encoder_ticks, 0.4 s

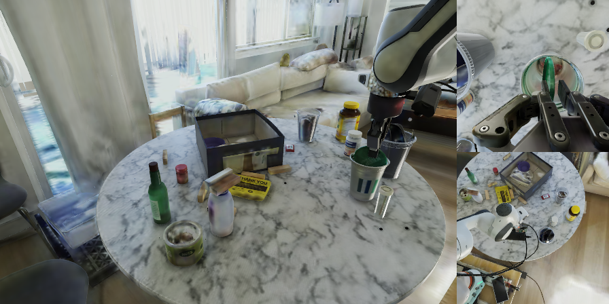R joints -16 -5 -9 -149 -10 148 -31, 406 -200 147, 3 -10 -99, -23 97 -10, 20. Camera 121 506 497, 70 -54 -46, -62 -79 -2
1868,1991,1941,350,1934,3735,1699,20

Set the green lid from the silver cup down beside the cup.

1870,2007,1943,367,1934,3728,1700,20
